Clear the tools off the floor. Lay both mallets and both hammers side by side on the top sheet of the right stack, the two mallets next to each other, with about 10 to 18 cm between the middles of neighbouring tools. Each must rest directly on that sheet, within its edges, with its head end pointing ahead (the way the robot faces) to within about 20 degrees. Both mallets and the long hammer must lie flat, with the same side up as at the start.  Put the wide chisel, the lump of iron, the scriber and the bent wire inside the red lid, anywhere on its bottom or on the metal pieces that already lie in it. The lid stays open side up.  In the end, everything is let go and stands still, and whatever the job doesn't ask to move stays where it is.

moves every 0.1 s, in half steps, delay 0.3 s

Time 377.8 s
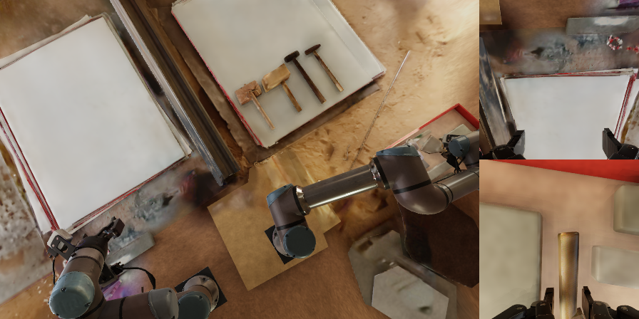C579 R743845324503600496423500436035 L394723246475588541414499449087

R500464500
R500442500
R487420499499498499518
R474408498499498499518
R446402496499494499518
R419402495497492500518
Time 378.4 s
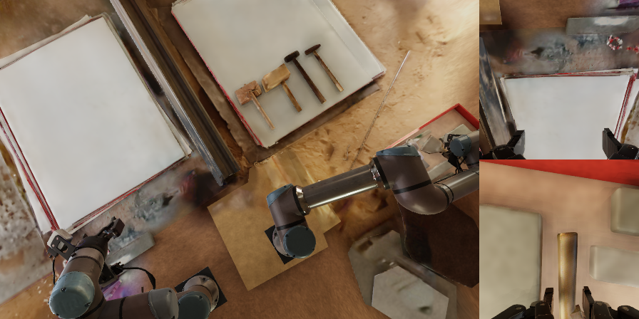C579 R743842324503600496423500436035 L394723246475588541414499449087

R406400494497490500510
R404400494497490500500
R426424496499492499500
R450448497
R470470499
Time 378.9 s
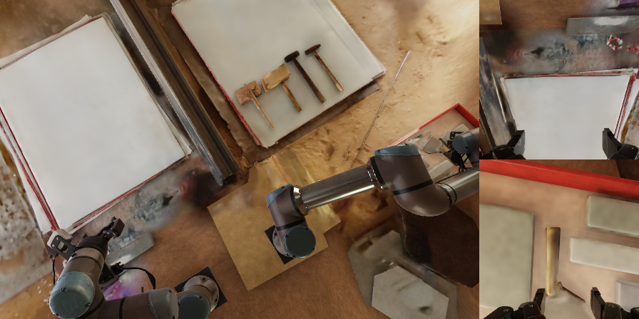C579 R735828323504600495425499434053 L394723246475588541414499449087

R486484500
R493490502
R496494502
hold
hold
